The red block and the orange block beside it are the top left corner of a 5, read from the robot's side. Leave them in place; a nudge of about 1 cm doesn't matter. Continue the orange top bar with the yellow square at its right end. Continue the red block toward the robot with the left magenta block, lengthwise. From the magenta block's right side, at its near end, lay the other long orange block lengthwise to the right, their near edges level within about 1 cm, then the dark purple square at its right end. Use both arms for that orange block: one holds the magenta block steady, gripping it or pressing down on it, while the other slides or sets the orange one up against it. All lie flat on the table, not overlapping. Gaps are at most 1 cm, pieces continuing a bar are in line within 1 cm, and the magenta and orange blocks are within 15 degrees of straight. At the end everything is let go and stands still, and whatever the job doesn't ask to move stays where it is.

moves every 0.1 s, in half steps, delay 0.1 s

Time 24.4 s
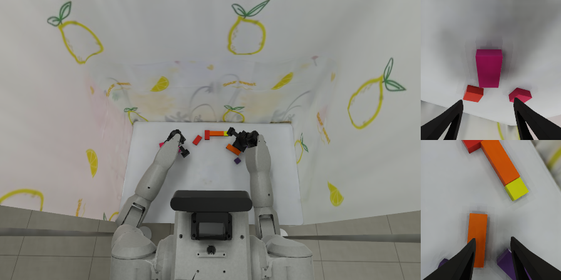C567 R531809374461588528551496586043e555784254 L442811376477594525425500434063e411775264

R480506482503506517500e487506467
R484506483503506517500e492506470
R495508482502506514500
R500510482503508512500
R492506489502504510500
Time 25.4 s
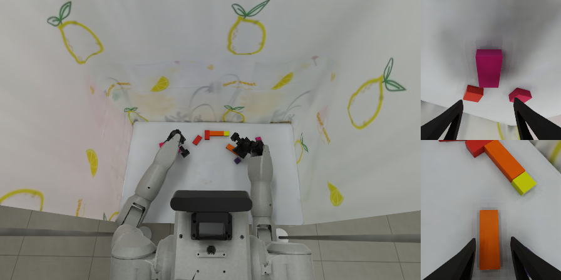C567 R531812369451580535558500581043e551786244 L442811376477594525425500434063e411775264

R487496498
R494498499
hold
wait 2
R497510501502498501500 L497518501499502497500
R496518500 L497538501
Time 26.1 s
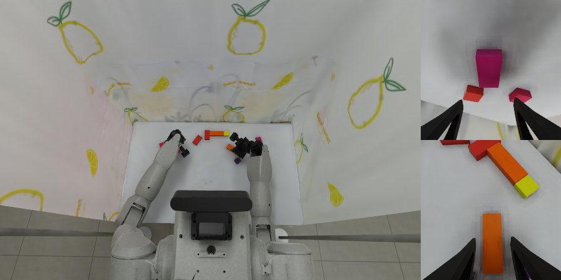C567 R529811369450580535558501582043e550786243 L442812376478594526425500434063e411775264

R496528500 L495546497
R498532499e520502496 L495540497
R498532499e524502496 L497530496
R504534495 L500522496e489496499
R519532498 L500512496e488496501
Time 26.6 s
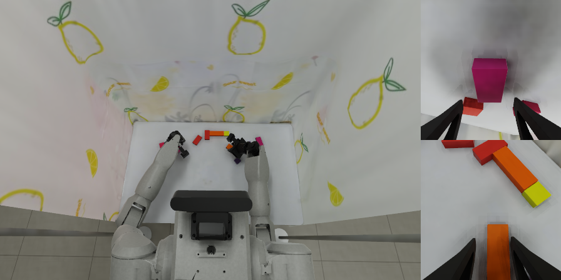C567 R524816370448578535556501583043e550786243 L441819377479594526425501434063e411775263

R519528498 L498504499
R517516497499498497460 L497500501500500500460
R514510498499498497460e521500497 L499498502500500500460
R516506499501500498472 L499498502500500500460
R519508498500502496472 L499498502500500500471
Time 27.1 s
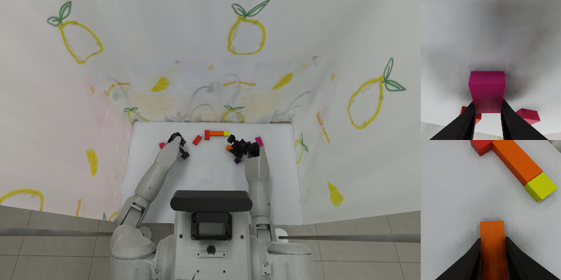C567 R526819370448578534556501583030e551786243 L442821376478594525424500435029e410775263

R514506498500502496472 L499498502500500500472
R512506499 L499500502500500500472
R512506499 L500500500500500500472
R503490499501492498490 L518484500500508500490
R493476501500486500490 L537468502500518500490
